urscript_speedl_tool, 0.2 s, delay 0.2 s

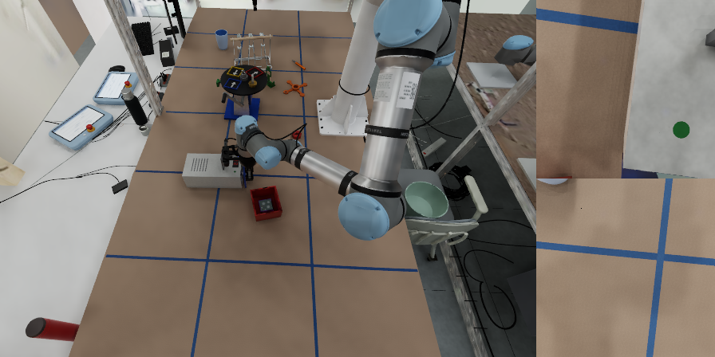R -74 851 1883, 4 100 -2, -7 3 100, 87. L -67 969 654, -1 100 0, -10 0 99, 9. Camera 1048, 1 83 55, 100 -1 0

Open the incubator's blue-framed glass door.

speedl(in_tool([0.000, 0.000, 0.000, 0.00, 0.00, 0.00]), a=5) # right
rq_move(2) # right
speedl(in_tool([-0.047, 0.011, 0.002, 0.00, -0.03, -0.43]), a=5) # left
rq_move(255) # left
